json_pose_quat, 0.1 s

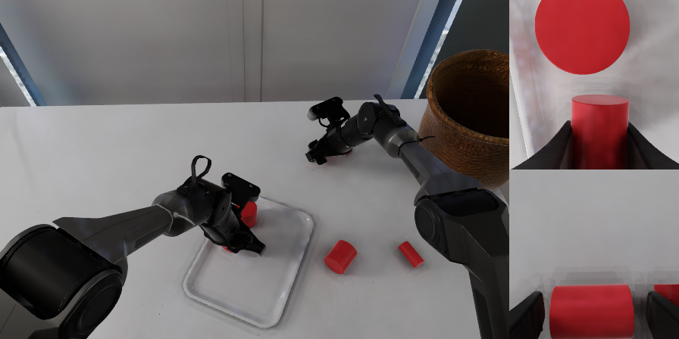R 595 -152 27, 42 26 -87, 53 -85 -1, 72. L 358 64 32, 22 -14 -96, -56 -83 -1, 34. Camera -13 28 730, 62 -1 -79, -2 -100 0
{"right": {"position": [0.595, -0.152, 0.027], "rotation": [0.073, -0.931, -0.263, -0.244], "gripper": 0.072}, "left": {"position": [0.358, 0.064, 0.032], "rotation": [0.035, 0.948, -0.289, 0.128], "gripper": 0.034}}

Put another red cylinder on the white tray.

{"right": {"position": [0.594, -0.150, 0.022], "rotation": [0.072, -0.930, -0.264, -0.244], "gripper": 0.073}, "left": {"position": [0.355, 0.063, 0.024], "rotation": [0.041, 0.948, -0.291, 0.121], "gripper": 0.000}}
